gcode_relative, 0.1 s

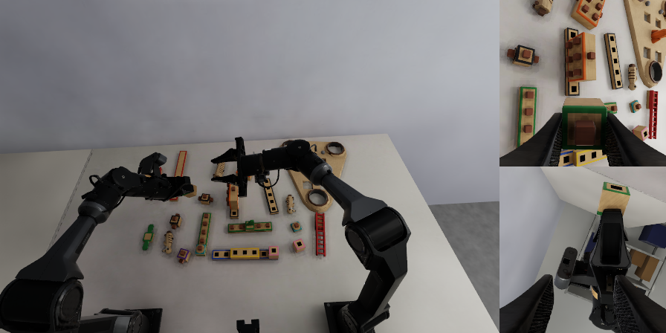R 340 56 319, 9 96 -27, -93 -2 -38, 46. L 331 162 241, 40 -52 -76, -6 -84 54, 31. Camera -96 -35 887, 62 0 -79, -3 -100 -3

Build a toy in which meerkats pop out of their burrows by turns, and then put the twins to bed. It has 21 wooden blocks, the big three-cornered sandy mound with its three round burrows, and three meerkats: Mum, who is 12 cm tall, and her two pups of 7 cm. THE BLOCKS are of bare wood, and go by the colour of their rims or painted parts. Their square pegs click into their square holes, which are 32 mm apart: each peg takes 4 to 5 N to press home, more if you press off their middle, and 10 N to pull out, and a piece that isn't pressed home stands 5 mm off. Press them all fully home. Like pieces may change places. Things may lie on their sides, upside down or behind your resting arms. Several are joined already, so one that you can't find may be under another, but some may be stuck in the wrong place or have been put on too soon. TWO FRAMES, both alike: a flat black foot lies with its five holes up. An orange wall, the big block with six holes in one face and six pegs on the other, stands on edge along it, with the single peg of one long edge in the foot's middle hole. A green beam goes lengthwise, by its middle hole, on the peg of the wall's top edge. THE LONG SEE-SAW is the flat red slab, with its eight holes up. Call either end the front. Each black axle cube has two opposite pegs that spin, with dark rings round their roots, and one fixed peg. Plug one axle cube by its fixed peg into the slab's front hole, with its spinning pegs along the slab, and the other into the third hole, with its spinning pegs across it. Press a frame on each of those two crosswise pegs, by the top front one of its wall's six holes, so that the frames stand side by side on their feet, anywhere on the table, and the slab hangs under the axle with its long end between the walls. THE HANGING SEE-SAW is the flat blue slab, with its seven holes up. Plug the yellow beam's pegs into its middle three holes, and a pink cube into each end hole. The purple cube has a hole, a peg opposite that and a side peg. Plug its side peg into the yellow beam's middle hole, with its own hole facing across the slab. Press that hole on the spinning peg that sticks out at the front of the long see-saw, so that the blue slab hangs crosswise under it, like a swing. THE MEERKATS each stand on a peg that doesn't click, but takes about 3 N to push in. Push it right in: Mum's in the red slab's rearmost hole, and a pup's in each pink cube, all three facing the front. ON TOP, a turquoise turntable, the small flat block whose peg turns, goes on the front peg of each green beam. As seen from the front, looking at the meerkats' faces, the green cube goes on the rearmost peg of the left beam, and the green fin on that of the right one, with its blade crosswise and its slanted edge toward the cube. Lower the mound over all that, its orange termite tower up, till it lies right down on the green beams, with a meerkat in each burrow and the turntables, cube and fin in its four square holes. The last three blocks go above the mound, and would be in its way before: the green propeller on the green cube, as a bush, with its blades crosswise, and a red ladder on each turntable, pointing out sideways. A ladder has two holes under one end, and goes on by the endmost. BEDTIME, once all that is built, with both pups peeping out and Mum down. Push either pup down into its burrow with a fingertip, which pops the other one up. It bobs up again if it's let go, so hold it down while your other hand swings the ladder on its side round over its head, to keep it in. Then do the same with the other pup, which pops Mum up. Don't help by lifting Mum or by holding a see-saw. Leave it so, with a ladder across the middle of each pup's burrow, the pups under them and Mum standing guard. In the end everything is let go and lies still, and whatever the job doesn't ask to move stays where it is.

T1 G91 G1 X0.2 Y-11.3 Z8.2 A-0.6 B-1.1 C-1.2 S45.4
T2 G91 G1 X1.8 Y-0.5 Z-11.9 A2.5 B1.3 C-0.3 S0.0
